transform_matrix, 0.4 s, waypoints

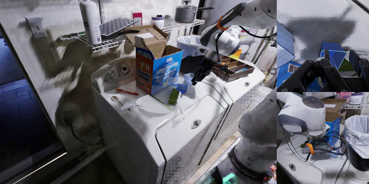R 432 -225 87, 18 31 -93, -67 73 11, 42. Camera 17 517 567, 65 -48 -59, -58 -81 1
matrix: -0.717 -0.673 0.183 0.432 -0.607 0.731 0.312 -0.225 -0.344 0.113 -0.932 0.087; gripper: 0.042

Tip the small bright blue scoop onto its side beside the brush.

matrix: -0.813 -0.571 0.113 0.450 -0.558 0.819 0.132 -0.206 -0.168 0.044 -0.985 0.087; gripper: 0.061
